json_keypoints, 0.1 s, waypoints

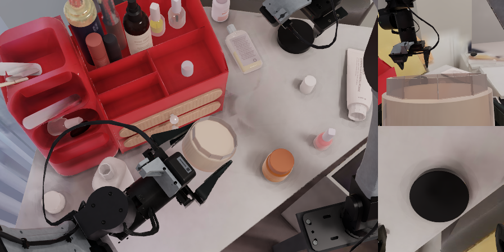R 405 -317 85, -1 -1 -100, 93 38 -2, 97. L 155 -53 177, 43 -90 7, -89 -44 -9, 79. Camera -39 24 829, 34 -8 -94, -23 -97 0
{"right": {"points": [407.0, -315.5, 204.8, 351.1, -339.2, 85.8, 459.8, -294.7, 83.9]}, "left": {"points": [103.1, 54.8, 168.2, 111.0, -74.6, 172.7, 199.2, -31.3, 181.2]}}

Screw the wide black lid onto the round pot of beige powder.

{"right": {"points": [402.5, -321.8, 172.0, 346.7, -345.5, 52.8, 455.2, -299.4, 51.2]}, "left": {"points": [102.3, 55.0, 169.8, 129.1, -65.3, 175.2, 180.8, -39.6, 180.1]}}
